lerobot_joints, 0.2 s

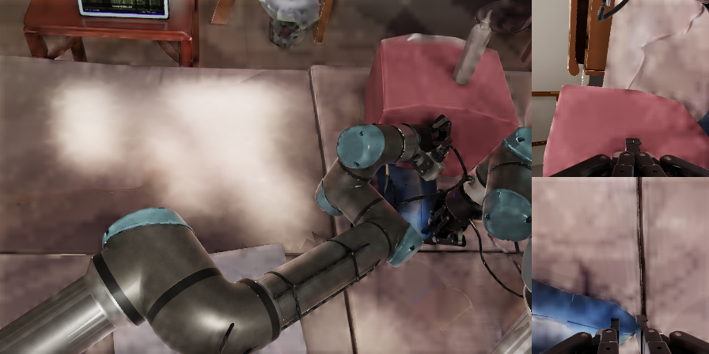R joints 62 -71 117 -131 -82 -115, 517 -443 32, 0 16 -99, -100 5 1, 20. L joints 34 -11 25 -171 -96 -88, 689 -475 149, 42 -82 -39, -18 34 -92, 0. Camera 47 31 868, 59 -12 -80, -5 -99 11
{"right_j1.pos": 62.0, "right_j2.pos": -71.3, "right_j3.pos": 116.5, "right_j4.pos": -131.1, "right_j5.pos": -81.6, "right_j6.pos": -114.8, "right_grip.pos": 23, "left_j1.pos": 33.7, "left_j2.pos": -11.2, "left_j3.pos": 24.9, "left_j4.pos": -171.0, "left_j5.pos": -96.1, "left_j6.pos": -87.6, "left_grip.pos": 0}

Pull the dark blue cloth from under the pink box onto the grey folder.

{"right_j1.pos": 62.1, "right_j2.pos": -71.6, "right_j3.pos": 116.8, "right_j4.pos": -131.3, "right_j5.pos": -81.8, "right_j6.pos": -114.7, "right_grip.pos": 0, "left_j1.pos": 33.7, "left_j2.pos": -11.2, "left_j3.pos": 24.9, "left_j4.pos": -171.0, "left_j5.pos": -96.1, "left_j6.pos": -87.6, "left_grip.pos": 0}
